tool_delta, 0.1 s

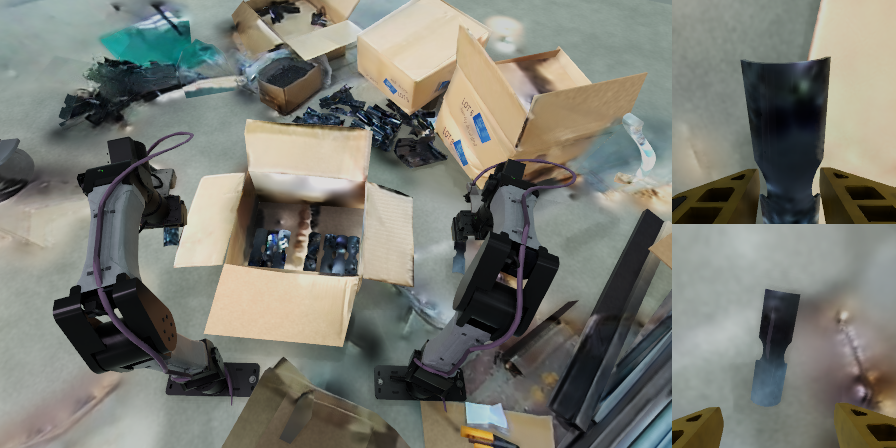R 354 762 415, 8 99 15, 100 -8 -3, 58. L -367 680 405, -10 96 27, 99 7 14, 31. Camera 869, 1 86 51, 100 -1 0

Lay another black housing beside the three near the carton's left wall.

R500500500500500500501 L502575478491509501490
